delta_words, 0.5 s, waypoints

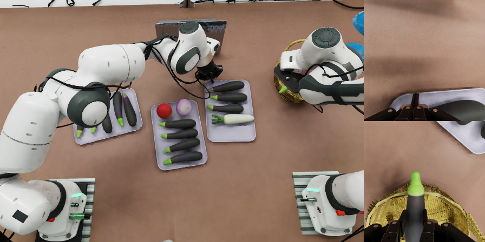R 460 888 476, 18 97 13, -60 0 80, 28. L 138 997 543, 34 94 -6, 94 -33 11, 0. Camera 1025, 0 95 32, 100 0 0

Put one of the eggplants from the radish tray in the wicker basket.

R right 77 down 6 away 20 tipaway 1 ccw 11 close 27 L left 3 down 7 near 2 tipaway 0 open 1
